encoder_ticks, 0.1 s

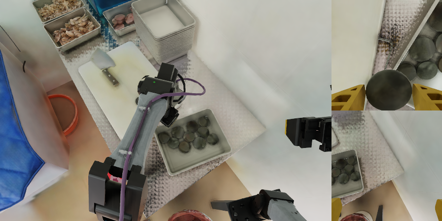R joints -21 58 98 -90 -5 -11, 176 -279 357, 63 -14 -76, -15 -99 5, 93. L joints -28 114 101 -66 0 24, 372 28 124, 16 -9 -98, -79 -61 -7, 44. Camera 93 85 750, 43 -10 -90, -22 -97 0
1813,2710,3160,1028,1988,1923,93,1726,3344,3196,1293,2052,2324,44

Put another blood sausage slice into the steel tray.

1813,2710,3160,1028,1988,1923,93,1638,3232,3079,1255,2062,2426,39
